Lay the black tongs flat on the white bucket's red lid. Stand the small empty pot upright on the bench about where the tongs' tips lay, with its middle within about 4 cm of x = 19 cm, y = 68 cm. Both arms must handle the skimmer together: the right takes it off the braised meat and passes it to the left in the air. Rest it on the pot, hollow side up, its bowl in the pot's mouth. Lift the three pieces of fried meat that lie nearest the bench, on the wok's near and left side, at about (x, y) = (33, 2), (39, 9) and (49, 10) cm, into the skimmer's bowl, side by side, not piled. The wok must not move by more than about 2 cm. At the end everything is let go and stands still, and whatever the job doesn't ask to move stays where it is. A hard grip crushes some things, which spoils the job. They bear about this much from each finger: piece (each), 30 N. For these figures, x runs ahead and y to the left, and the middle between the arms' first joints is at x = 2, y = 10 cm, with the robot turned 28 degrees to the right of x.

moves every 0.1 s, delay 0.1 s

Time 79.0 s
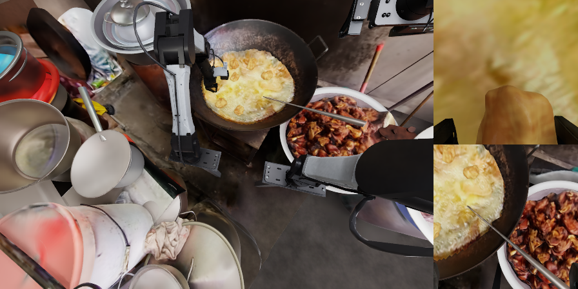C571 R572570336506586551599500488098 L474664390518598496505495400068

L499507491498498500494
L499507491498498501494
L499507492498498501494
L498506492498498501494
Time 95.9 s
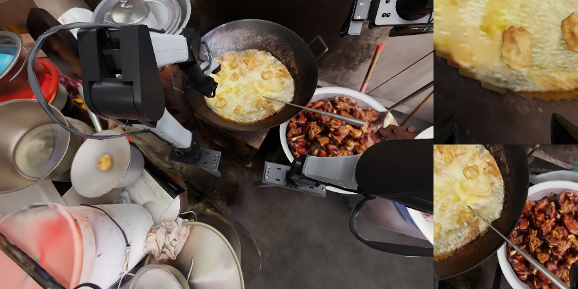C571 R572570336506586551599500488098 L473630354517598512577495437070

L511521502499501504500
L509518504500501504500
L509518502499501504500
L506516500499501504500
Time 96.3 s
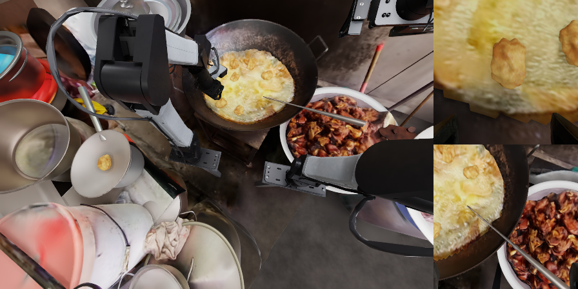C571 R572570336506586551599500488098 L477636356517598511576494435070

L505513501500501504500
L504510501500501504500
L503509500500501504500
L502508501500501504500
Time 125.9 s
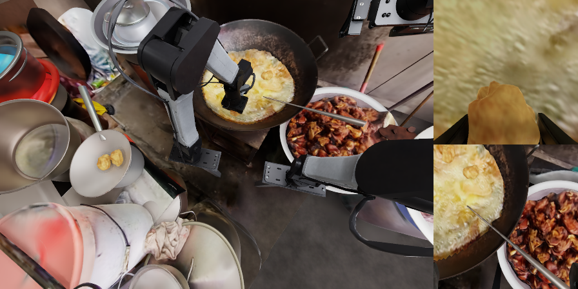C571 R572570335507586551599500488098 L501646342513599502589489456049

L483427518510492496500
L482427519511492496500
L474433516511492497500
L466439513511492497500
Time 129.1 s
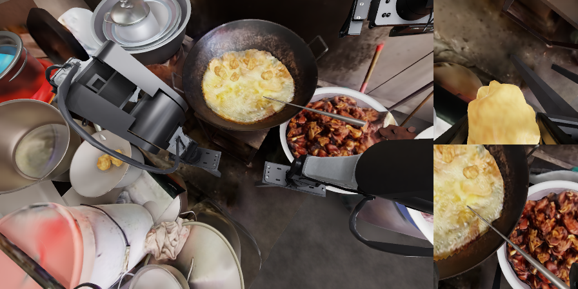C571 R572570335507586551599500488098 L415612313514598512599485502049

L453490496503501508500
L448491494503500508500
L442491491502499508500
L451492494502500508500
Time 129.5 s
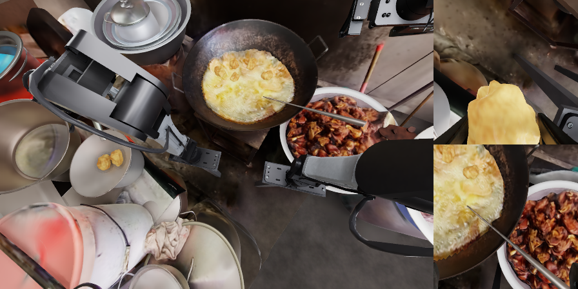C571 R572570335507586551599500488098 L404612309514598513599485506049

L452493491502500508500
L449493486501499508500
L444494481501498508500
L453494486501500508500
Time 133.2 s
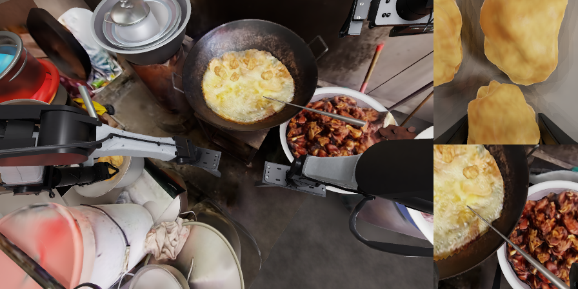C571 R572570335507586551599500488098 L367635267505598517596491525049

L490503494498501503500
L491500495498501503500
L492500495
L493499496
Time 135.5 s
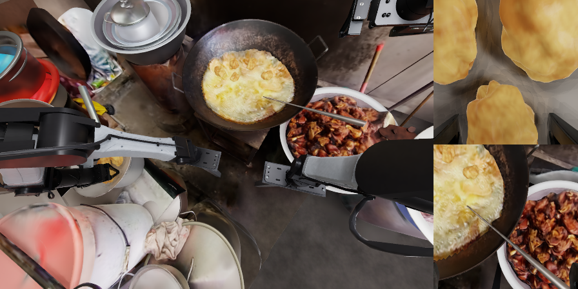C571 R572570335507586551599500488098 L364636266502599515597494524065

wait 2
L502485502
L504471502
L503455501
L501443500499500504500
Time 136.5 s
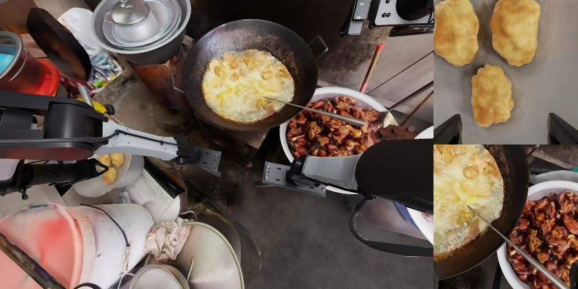C571 R572570335507586551599500488098 L367617270501599516597495525065

L516483535
L519484536503498498500
L521481542503498499500
L517484534502498500500
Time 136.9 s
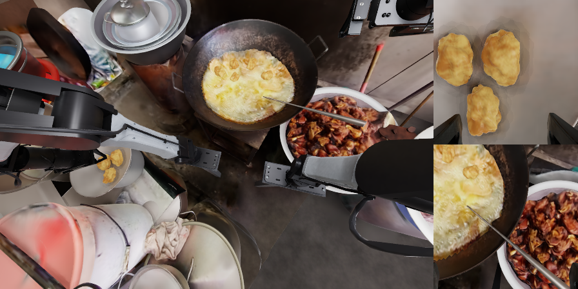C571 R572570335507586551599500488098 L370611280500599517597496526065

L518484533502497499500
L520485535502497498500
L522482541503498499500
L519486532502498499500
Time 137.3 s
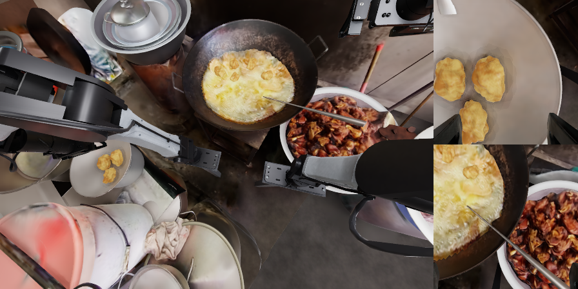C571 R572570335507586551599500488098 L373605290499598519596496527065

L519485531502497499500
L520485533502497498500
L520482538502497499500
L516483531502497501500
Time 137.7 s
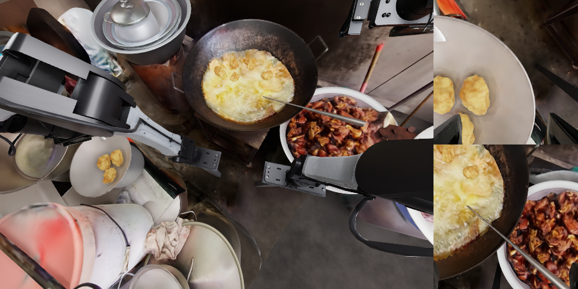C571 R572570335507586551599500488098 L378600301500598520596494528065

L513483526502497501500
L511484523502497501500
L510484523502498502500
L508484520502499503500
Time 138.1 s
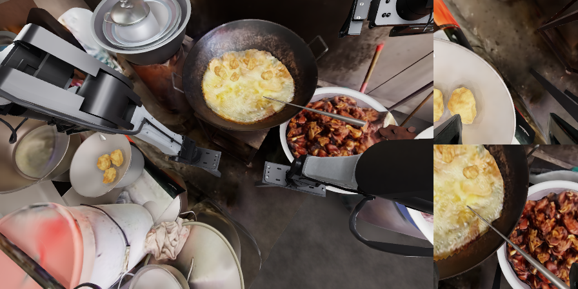C571 R572570335507586551599500488098 L381597308500598521595493531065

L508484517502499503500
L507486515
L507487513
L506488512
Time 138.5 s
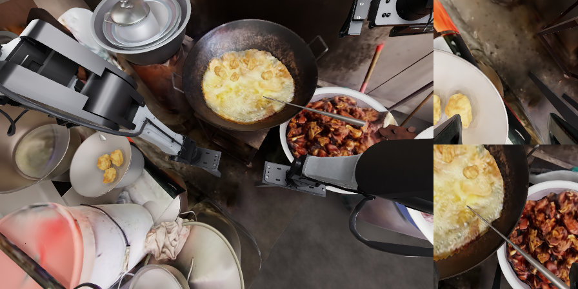C571 R572570335507586551599500488098 L382595311499598522594493532065

L506488512
L506488512
L506489510
L505490507
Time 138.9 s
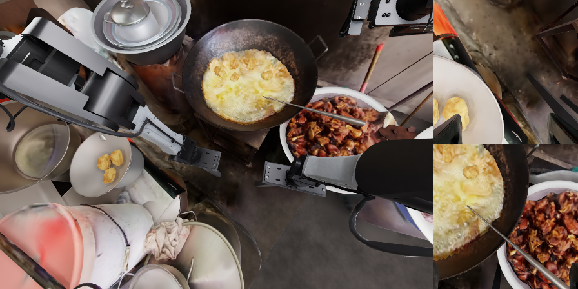C571 R572570335507586551599500488098 L383593314499597522594493533065

L504491505
L504492504
L504492504
L503494503
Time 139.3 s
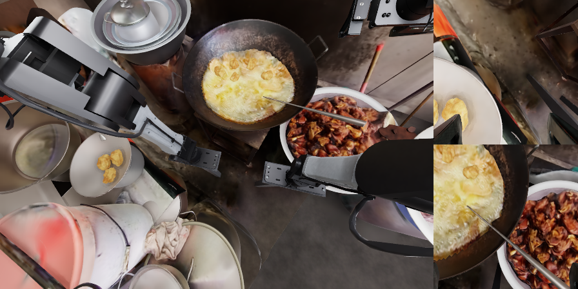C571 R572570335507586551599500488098 L383592315498597523594494532065

L501497502
hold
hold
hold
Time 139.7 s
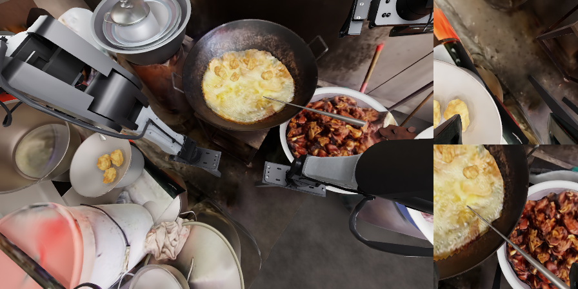C571 R572570335507586551599500488098 L384591315497597523595495532065

hold
hold
hold
hold
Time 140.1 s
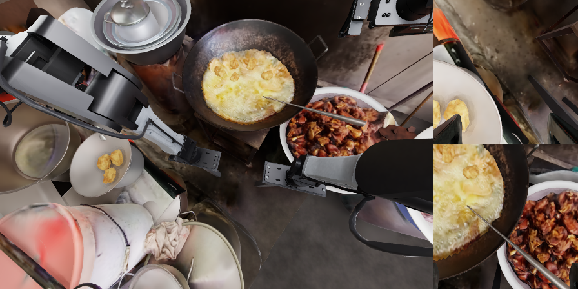C571 R572570335507586551599500488098 L384591315497597523595495532065

hold
hold
hold
hold
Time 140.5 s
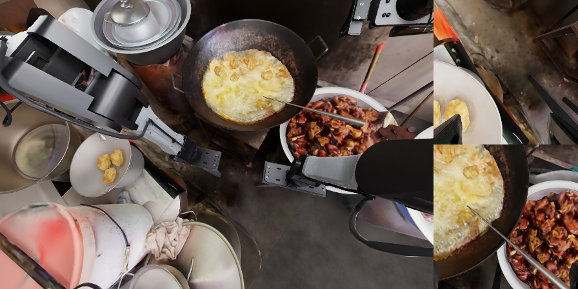C571 R572570335507586551599500488098 L384591315497597523595495532065

hold
hold
hold
hold
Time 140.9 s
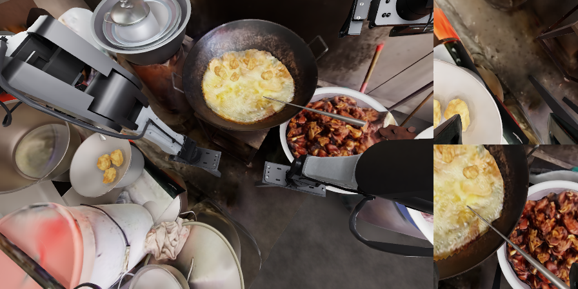C571 R572570335507586551599500488098 L384591315497597523595495532065

done
